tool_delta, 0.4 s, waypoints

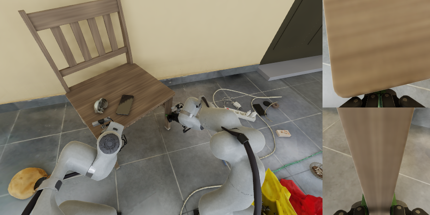R 79 958 783, -58 49 65, 74 0 67, 30. L -264 766 435, -29 81 50, 86 -1 51, 2. Camera 1146, 2 75 66, 100 -2 0

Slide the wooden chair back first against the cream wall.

R505463497503501500471 L533464506506517494499
